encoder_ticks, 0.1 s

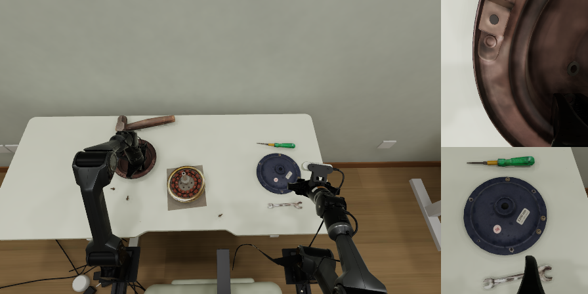R joints -7 56 -23 4 21 -5, 245 -332 212, 62 -5 -78, -9 -100 -1, 57. L joints 2 127 -77 2 47 -77, 376 319 23, -9 0 -100, 97 -24 -9, 10. Camera -100 -20 1048, 50 -1 -87, 1 -100 1
1972,2687,1791,2097,2287,1995,57,2073,3492,1174,2066,2579,1175,10

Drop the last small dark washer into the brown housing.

1972,2687,1791,2097,2287,1995,58,2071,3476,1167,2065,2556,1174,5
